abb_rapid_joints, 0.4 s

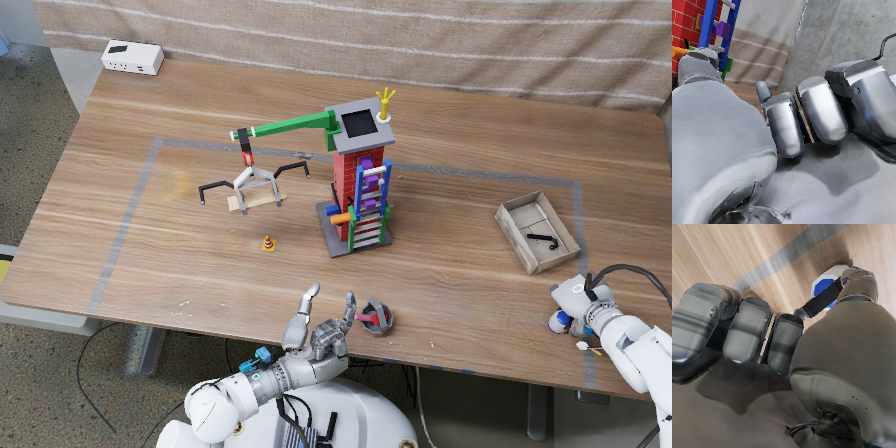R joints -82 -57 25 -102 -60 35 28, 451 -482 62, 11 -41 -90, -97 -25 0, 54, tips -55 -131 236, -52 -196 236, -20 -143 134, 1 -143 131, 21 -149 124. L joints 95 0 10 -128 -134 28 40, 390 -14 196, 86 -17 49, -5 -97 -25, 48, tips -70 137 220, -69 196 221, -32 149 122, -11 151 120, 9 156 112. Camera 32 -62 1116, 47 6 -88, 12 -99 0
T_ROB_R: MoveAbsJ [-81.8,-56.6,25.1,-101.6,-60.3,34.8,27.6], vmax, fine, tool0;
T_ROB_R: g_MoveTo 54.1;
T_ROB_R: Set_thumb [-55.5,-130.7,235.6];
T_ROB_R: Set_index [-52.0,-196.0,235.7];
T_ROB_R: Set_middle [-20.0,-142.6,134.4];
T_ROB_R: Set_ring [1.0,-143.4,131.3];
T_ROB_R: Set_little [20.7,-148.9,123.7];
T_ROB_L: MoveAbsJ [94.9,0.4,10.1,-128.3,-133.6,27.5,40.2], vmax, fine, tool0;
T_ROB_L: g_MoveTo 48.4;
T_ROB_L: Set_thumb [-69.6,136.7,220.3];
T_ROB_L: Set_index [-69.2,195.6,220.7];
T_ROB_L: Set_middle [-31.6,148.8,122.2];
T_ROB_L: Set_ring [-10.7,150.9,119.9];
T_ROB_L: Set_little [9.0,156.3,112.5];

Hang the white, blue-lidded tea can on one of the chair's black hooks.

T_ROB_R: MoveAbsJ [-81.7,-56.5,24.5,-101.2,-61.1,34.7,26.8], vmax, fine, tool0;
T_ROB_R: g_MoveTo 13.6;
T_ROB_R: Set_thumb [-52.2,-137.4,234.9];
T_ROB_R: Set_index [-50.1,-190.0,235.4];
T_ROB_R: Set_middle [-20.0,-142.5,134.6];
T_ROB_L: g_MoveTo 51.2;
T_ROB_L: Set_thumb [-69.3,137.6,220.2];
T_ROB_L: Set_index [-69.1,195.4,220.7];
